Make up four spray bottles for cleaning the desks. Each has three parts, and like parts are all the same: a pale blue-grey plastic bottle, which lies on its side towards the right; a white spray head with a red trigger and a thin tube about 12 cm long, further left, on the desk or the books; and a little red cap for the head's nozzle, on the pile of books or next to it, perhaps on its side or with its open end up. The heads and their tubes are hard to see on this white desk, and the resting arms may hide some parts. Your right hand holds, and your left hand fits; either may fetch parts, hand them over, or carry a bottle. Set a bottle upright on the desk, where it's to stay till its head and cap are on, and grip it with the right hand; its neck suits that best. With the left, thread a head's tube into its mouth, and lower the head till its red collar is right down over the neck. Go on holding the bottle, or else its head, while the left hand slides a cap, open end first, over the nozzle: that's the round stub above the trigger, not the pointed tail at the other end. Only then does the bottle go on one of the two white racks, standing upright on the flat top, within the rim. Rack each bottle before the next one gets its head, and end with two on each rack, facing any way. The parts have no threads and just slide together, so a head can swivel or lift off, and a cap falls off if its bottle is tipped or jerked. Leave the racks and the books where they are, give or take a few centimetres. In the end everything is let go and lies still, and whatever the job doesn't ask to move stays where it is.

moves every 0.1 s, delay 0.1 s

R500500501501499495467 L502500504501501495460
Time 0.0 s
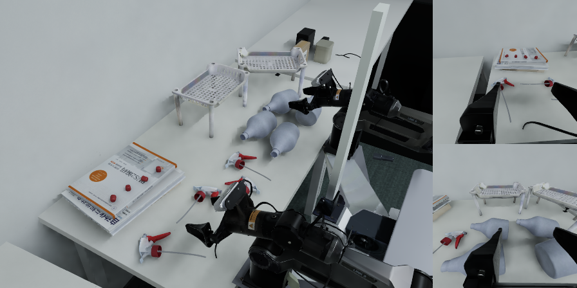C538 R571668532426536557559496580098 L493670401416533543548509587098

R500500502502498490467 L504500509503503490460
R499500505504494478481 L510500520505506479460
R499500509506491469500 L514499529507508470477
R497501513507488463500 L517499538505509463490
R495502515507486460500 L519499543503510460500
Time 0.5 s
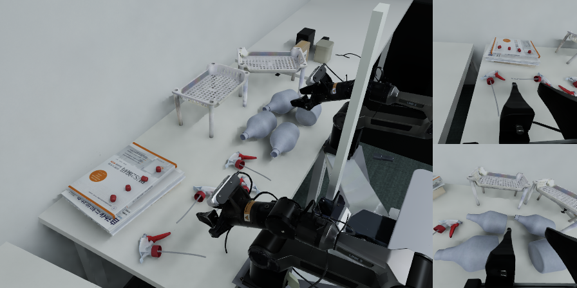C538 R571668534435555553549477584065 L497671409433554551555490583040

R493504518505483460500 L520501548498509459500
R491506519503481460500 L520502551495508459500
R489508520501479461500 L520505555490508462500
R488510521499479462500 L519508557486509465500
R487512524497478462500 L521511563484510468500
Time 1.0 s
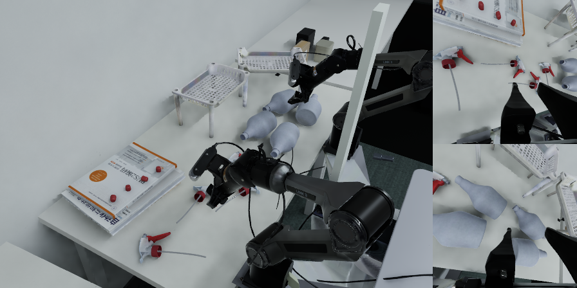C538 R566670541459580543510458590065 L504672427475583550555469578040

R486513525496477462500 L521514565482510472500
R485515527495475463500 L522518570480511477500
R485517527493474464500 L522521572479513482500
R485518527492474466500 L523525573480513488500
R485518527491474468500 L522528572481514493500
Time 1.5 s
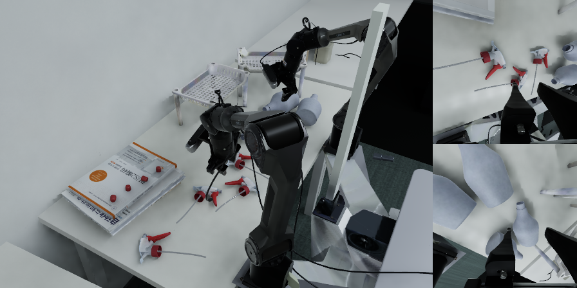C538 R559676552494596527461472588065 L511680457513596526557471577040

R490515521493480475500 L520529566485513498500
R495511514494485482500 L519529561487512501500
R500506506497492489500 L514522543491508502500
R502503502498496494500 L510514527494505502500
R503501501499498496500 L506506511497502501500
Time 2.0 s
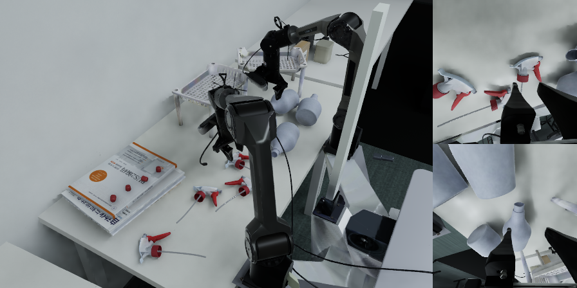C538 R553681559513597520438492578065 L518692482518598506569484570040

R503501501500499497500 L503501504
R504501500 L502500501
R504501500
R503501500 L502500500
R502501500 L502500500
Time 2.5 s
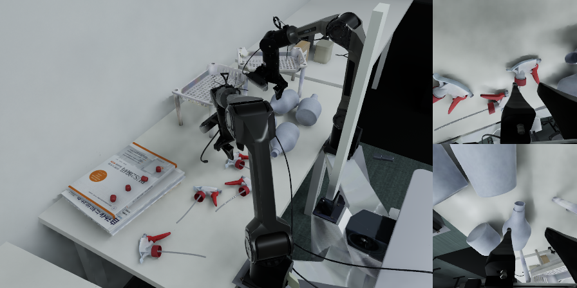C538 R554681559515597520437493577065 L518693484517598504570485570040

hold
hold
hold
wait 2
R500507500499500500500 L502506499498500500500
R500513499498499499500 L503513499496500501500
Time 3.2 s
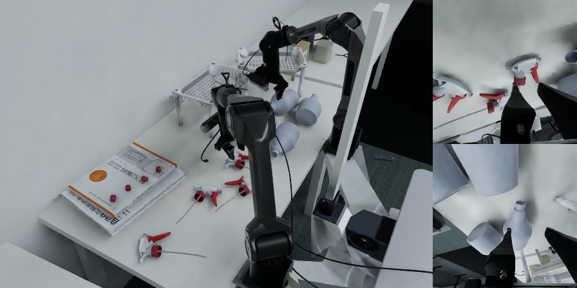C538 R554681559516597520436494577065 L519693484517598504570485570040

R500522499498499499500 L505519498494500501500
R500526498497499498500 L505521498494500500500
R500525498 L505519498494500500500
R500521499 L504515499495500500500
R500513500 L502509499
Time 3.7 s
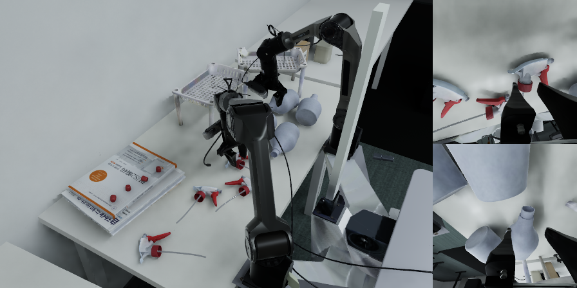C538 R555689558519597517435500576065 L521700484517598496570491571040

R499511500499500500500 L501506499
R499510500 L501505500499500500500
R500511500 L501506500
R499511500 L501506500498500500500
R500511500499500500500 L501506500
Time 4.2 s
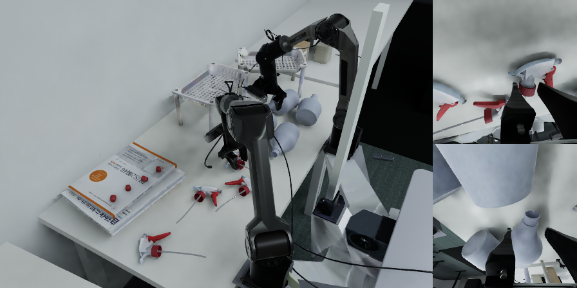C538 R555694558520597516435501576065 L522703483517598493570493571040

R500509500 L500504500
R501507500 L500503499
R500506500 L500502499
R501505500
R501504500
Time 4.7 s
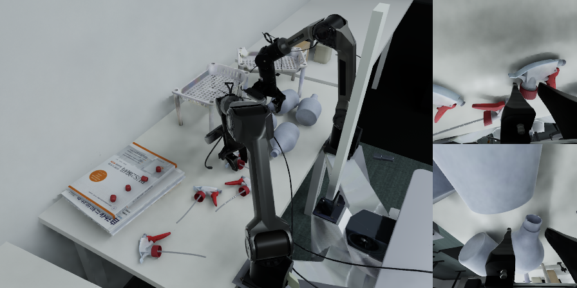C538 R554696558521597515434502576065 L522704483517598492570494571040

R501503500 L500502500499500500460
R501503500 L500502500499500500460
R501503500 L500501500500500500471
R501502500 L500501499499500500471
L500501499499500500471
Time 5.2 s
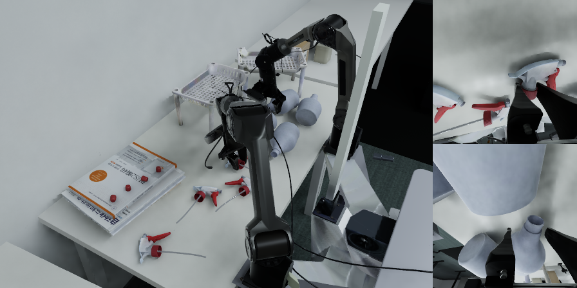C538 R555696558520597515434502575065 L522704484517598492570494571030

R501500501500501500460
R501500501500501500460
R500500500500501500460
R500500500500500500464
R500500500500500500465
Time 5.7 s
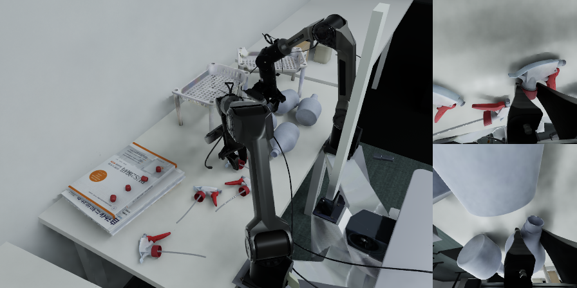C538 R554697558520597515435501576036 L522704484517598491570494571030

R500500500500500500465
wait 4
R500490500 L500496500502500500490
R500481500502500501490 L500491500503500500490
R500474500502500502490 L500483500505500500490
R498469501503500503490 L500475501508500501490
R497477501502500502490 L499472504510500501490
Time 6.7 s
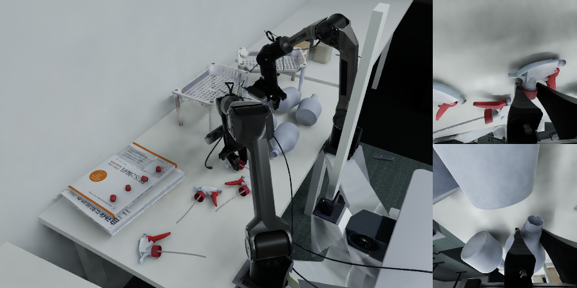C538 R555692558519597517436499576036 L522703482517598491570494571030

R498486499 L498472506510500501490
R498492498 L498477507509500501490
R498493498 L499480506508500501490
R497493499 L499482505508500500490
R497493499 L499483505507500500490
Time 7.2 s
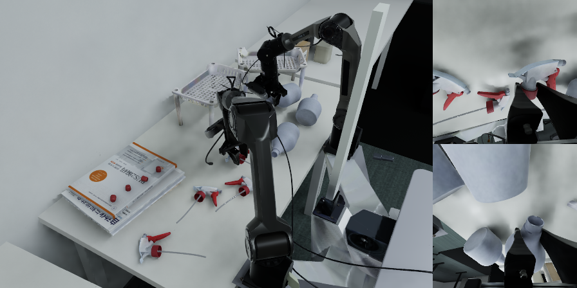C538 R555690559519597517436499577036 L522697482516599497570491571030

R487485491504497506490 L499484504506499501490
R478478483506495511490 L500485502506498501490
R460464467510492521490 L500485500505497502490
R448453456513490530490 L500486499504496503490
R440447447512493539490 L501486497504495503490
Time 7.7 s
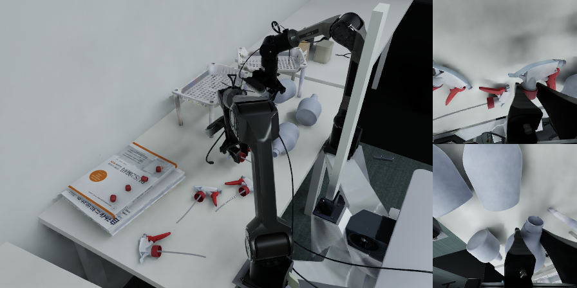C538 R547680551504597526432484571036 L522694481515599499569491572030

R439445445509496544490 L501486495503494504490
R444451446499504546490 L500485495504492504490
R449457448490509546490 L500485495504491504490
R459469454480516542490 L500485494504487503490
R466477459472519537490 L499485493504484503490
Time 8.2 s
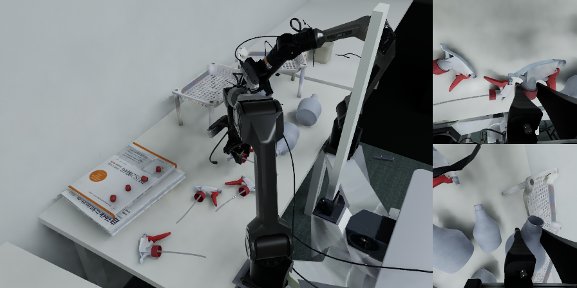C538 R525660529450581531456446572035 L523691476510599498561495579030

R472485465466521531490 L499483491505478504490
R475489468463522528490 L498481490506473504490
R476494470463519524490 L495478488508465504490
R477496471464516522490 L493477487510459503490
R474500469469507519490 L489474489515455503490
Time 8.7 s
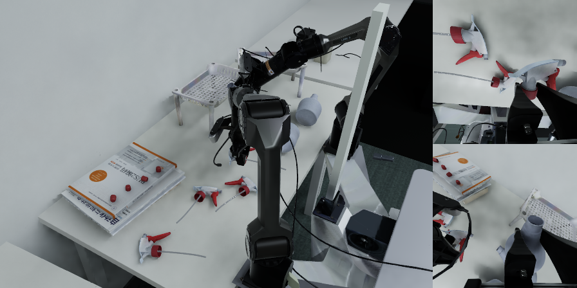C538 R515655515427567517501477597035 L522687470504600502529497596030

R471505467474500517490 L485472491519453503490
R469509465485488514490 L477466499528459504490
R470511463492480512490 L469461505535466506490
R474512465500473509490 L463453515541484513490
R478514466504468507490 L459447521543498520490
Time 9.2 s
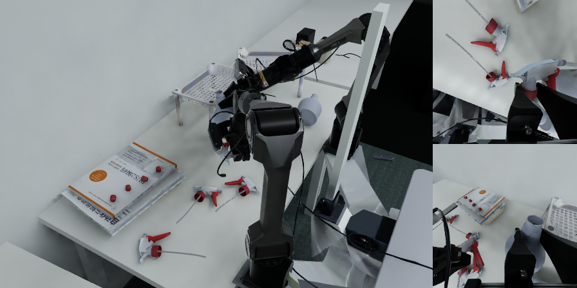C538 R504658503415553495496502600035 L515676466489595529475469592030

R481516468508464507490 L462444524539513527490
R482515468508462508490 L467442524535522532490
R486516468504459509490 L474443522528527537490
R490517468501457509490 L480444519523530540490
R496516472495461508490 L487445515519531542490
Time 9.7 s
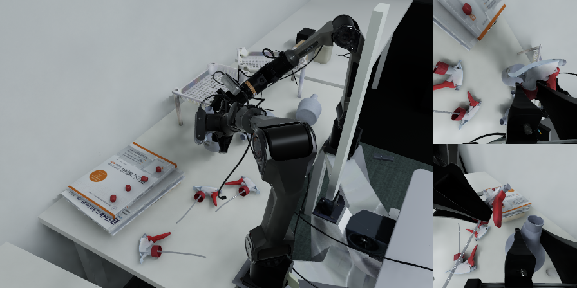C538 R496665492422547458449491586035 L500659474469563571512429569030

R501515477490466507490 L491445512517531543490
R504513483487474504490 L496445508515531544490
R505511487486480502490 L499445505514531545490
R505512492490487501490 L503444501514530545490
R504513495493492501490 L506443498515530545490
